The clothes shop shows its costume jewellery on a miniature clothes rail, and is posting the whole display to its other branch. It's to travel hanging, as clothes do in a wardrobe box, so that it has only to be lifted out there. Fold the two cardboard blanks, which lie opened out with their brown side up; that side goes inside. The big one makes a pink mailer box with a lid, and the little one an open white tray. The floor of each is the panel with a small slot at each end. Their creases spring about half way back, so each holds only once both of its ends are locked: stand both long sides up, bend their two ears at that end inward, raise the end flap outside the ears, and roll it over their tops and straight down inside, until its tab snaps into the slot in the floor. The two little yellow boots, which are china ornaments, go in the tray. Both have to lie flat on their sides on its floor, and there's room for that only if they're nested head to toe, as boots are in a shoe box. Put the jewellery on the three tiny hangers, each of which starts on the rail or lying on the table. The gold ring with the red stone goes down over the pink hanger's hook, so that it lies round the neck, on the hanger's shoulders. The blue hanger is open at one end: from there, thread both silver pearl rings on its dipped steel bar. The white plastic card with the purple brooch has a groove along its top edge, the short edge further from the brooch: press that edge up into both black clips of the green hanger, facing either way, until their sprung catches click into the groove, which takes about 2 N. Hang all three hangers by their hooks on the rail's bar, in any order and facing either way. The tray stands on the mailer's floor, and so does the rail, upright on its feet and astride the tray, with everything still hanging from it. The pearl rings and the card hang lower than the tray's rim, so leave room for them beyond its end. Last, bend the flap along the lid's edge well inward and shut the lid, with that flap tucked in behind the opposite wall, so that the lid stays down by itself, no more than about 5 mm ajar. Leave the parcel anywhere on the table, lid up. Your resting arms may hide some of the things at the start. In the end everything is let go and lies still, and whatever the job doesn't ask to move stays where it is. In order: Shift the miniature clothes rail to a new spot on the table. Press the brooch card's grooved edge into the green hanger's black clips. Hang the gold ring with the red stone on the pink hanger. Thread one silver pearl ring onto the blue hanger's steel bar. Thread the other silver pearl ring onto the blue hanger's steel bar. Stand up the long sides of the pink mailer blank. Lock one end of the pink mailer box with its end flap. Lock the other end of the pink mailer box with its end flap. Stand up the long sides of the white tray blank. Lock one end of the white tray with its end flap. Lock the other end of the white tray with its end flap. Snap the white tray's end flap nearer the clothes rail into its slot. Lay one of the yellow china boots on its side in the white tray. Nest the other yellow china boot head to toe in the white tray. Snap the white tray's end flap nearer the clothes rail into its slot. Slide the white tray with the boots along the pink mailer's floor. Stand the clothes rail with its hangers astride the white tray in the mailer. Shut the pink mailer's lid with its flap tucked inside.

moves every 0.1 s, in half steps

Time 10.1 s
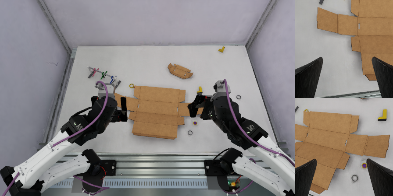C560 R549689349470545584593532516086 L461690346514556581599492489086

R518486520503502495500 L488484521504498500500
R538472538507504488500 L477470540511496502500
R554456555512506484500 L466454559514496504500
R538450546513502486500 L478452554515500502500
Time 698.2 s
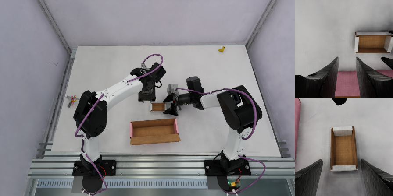C560 R512731367406534500502505600065 L493718371497593536600503500029

R489450510508496510500
R490452508508496510500
R492466502505496507500
R496486495500496504500
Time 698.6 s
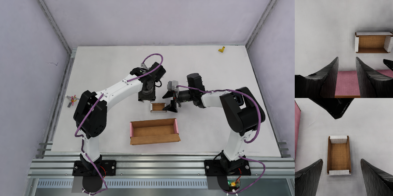C560 R511725369405531502502500600065 L493718371497593536600503500029

R498500492
R499504495
R499504495
R499506497
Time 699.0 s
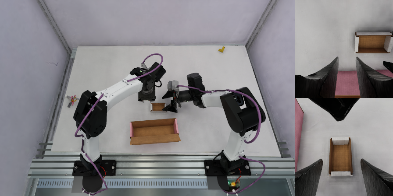C560 R511724368405530500500501600065 L493718371497593536600503500029

R501506498
R500506500
R500506500
R500506500
R502506501
R502506501
R510482515499506497500
R518458529500514496500
R544462575504534489493
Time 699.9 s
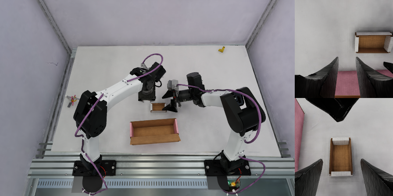C560 R511723369405531500501503600064 L493718371497593536600503500029

R571470616509554484493
R596486649511572481489
R607502658509580480493
R611506660510582483490
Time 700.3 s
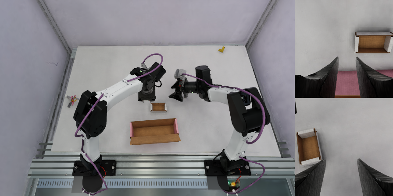C560 R522721384410537524525500597054 L493718371497593536600503500029

R615506664513582486493
R621508666513584489490
R628504665514586492494
R633498661517586494490
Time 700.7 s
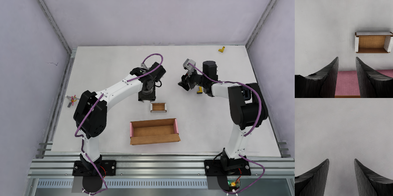C560 R539725407429542557561495579042 L493718371497593536600503500029

R638490660520586498494
R644486654523586500492
R652484649524586502500
R656480642526586503500
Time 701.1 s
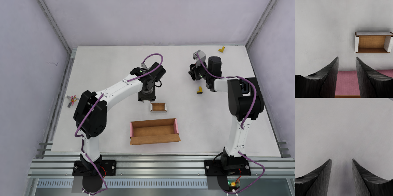C560 R557727427454540580585492553034 L493718371497593536600503500029

R660478638528586507500
R666474632530586508500
R670474625532586509500
R674472618533586510500
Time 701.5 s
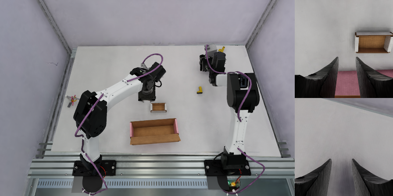C560 R575729444480533592597491524034 L493718371497593536600503500029

R678470611537586512500
R682470602538584515500
R684472594538584515500
R641472559531564511500
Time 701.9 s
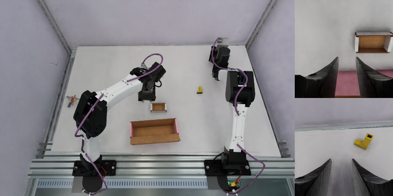C560 R597730460512522597599496489034 L493718371497593536600503500029

R594470529522546506500
R552474502515528502500
R530468501513520501500
R524468502514516499500
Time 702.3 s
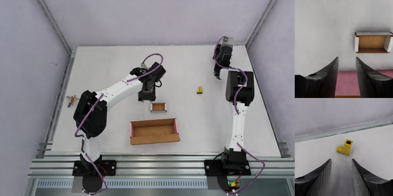C560 R606730464526518595597499474034 L493718371497593536600503500029

R521468503513514498500
R517470503513510498500
R512476503510508499500
R505484503505504499500
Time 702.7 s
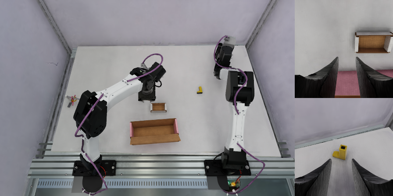C560 R609727464531514594595500469034 L493718371497593536600503500029

R503490502
R499496502
hold
R497504501
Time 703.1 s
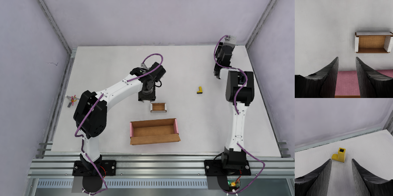C560 R609726464532512594595500468034 L493718371497593536600503500029

R498504499
hold
R498504499
R497504501
R497504501
R498504499
R498504499
R496506502499514502500
R496508507499532502500
R499510509499544502500
R498524508496550502500
R505544503492540502500
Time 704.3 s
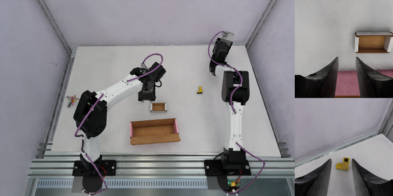C560 R608722468544508590590501456034 L493718371497593536600503500029

R522552501489530503500
R529550494489520503500
R533544496492514502500
R532536498493512500500
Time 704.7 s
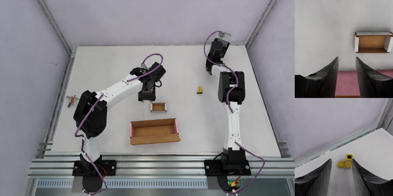C560 R607725470551511585586500449034 L493718371497593536600503500029

R530532504495510501500
R530532501495508501500
R529536498495508501500
R529540498493508500500
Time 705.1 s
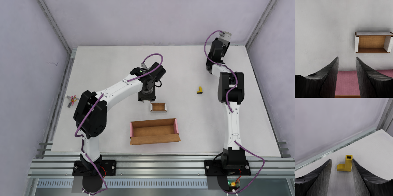C560 R609726471552510585585501448034 L493718371497593536600503500029

R526536499495506501500
R522534494495506501500
R519530491495506501500
R518526492495506501500
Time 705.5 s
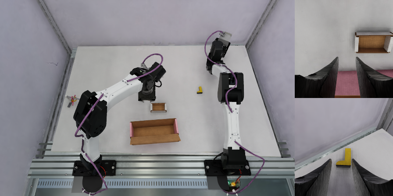C560 R610727472552510585585501447034 L493718371497593536600503500029

R518526492495506501500
R518526492495506501500
R516524493495506501500
R513518494497504501500
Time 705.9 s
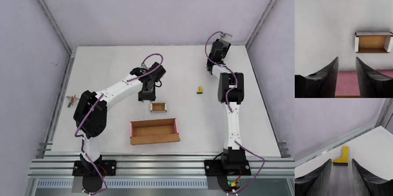C560 R611730471554512584584500446034 L493718371497593536600503500029

R506508497
hold
R497496501
R497496501
R497496501
R497496501
R497496501
R497496501
R497496501
R497496501
R497496501
R498498503496502502504
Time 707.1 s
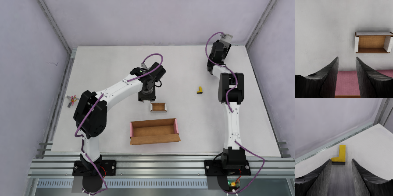C560 R612731471554513583584500445034 L493718371497593536600503500029

R496500507493502505500
R496500511489504507510
R496506511486504508507
R495522509483506509511
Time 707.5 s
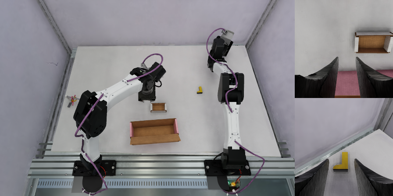C560 R612726473555513582583502444044 L493718371497593536600503500029

R494536503478506510507
R494548499480504507505
R496552495481502505500
R497552494485502503500
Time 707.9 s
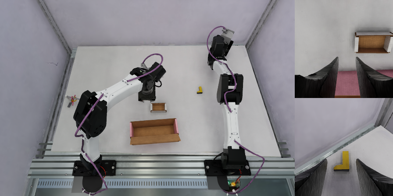C560 R613730474556519580582502442049 L493718371497593536600503500029

R498546496487500502500
R498538499490500501500
R498532499493500500500
R495520501
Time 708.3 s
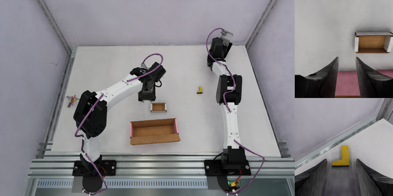C560 R613734474556522580582501442049 L493718371497593536600503500029

R495516501
R495510501
R496508500
R494508499
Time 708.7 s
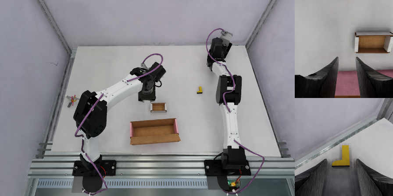C560 R613735474556522580582501442049 L493718371497593536600503500029

R494510499
R497510498
R498508499
R499508497
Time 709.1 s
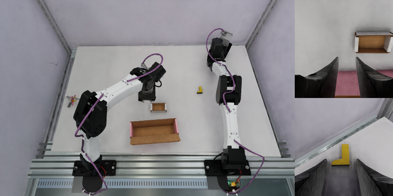C560 R613735474556523579581500442049 L493718371497593536600503500029

R498506499
hold
hold
R500502500500500500460
